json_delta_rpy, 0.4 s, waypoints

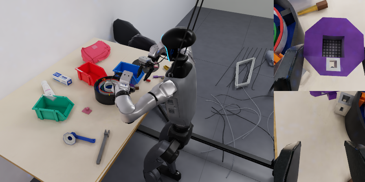R 216 -43 149, 9 73 -68, 100 -8 4, 41. L 232 59 135, 17 -78 -60, -98 -17 -6, 52. Camera -285 827 881, 40 -66 -64, -85 -52 0

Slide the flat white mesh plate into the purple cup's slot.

{"right": {"position": {"x": 28.2, "y": -94.0, "z": -52.4}, "rotation": {"roll": -23.0, "pitch": 9.4, "yaw": -23.4}, "grip": 0.52}, "left": {"position": {"x": 51.1, "y": 83.2, "z": -56.6}, "rotation": {"roll": 4.4, "pitch": 4.5, "yaw": 31.6}, "grip": 0.14}}
